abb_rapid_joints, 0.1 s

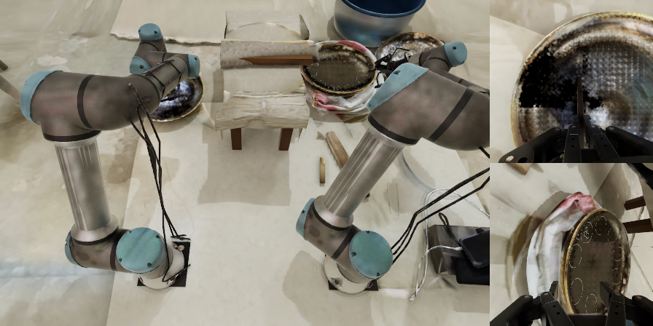R joints 52 -63 93 -129 -52 16, 706 -478 154, 47 41 -78, 61 49 63, 64. L joints 83 -58 87 -119 -90 62, 679 362 65, 0 0 -100, 93 38 0, 10. Camera -175 19 986, 50 2 -87, 2 -100 -1
T_ROB_R: MoveAbsJ [51.8,-63.0,92.8,-128.6,-52.0,15.9], vmax, fine, tool0;
T_ROB_R: g_MoveTo 64.3;
T_ROB_L: MoveAbsJ [83.5,-57.6,86.7,-118.8,-90.1,61.6], vmax, fine, tool0;
T_ROB_L: g_MoveTo 10.1;

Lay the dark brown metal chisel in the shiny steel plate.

T_ROB_R: g_MoveTo 64.8;
T_ROB_L: MoveAbsJ [83.6,-56.4,87.5,-120.7,-90.1,61.7], vmax, fine, tool0;
T_ROB_L: g_MoveTo 0.0;
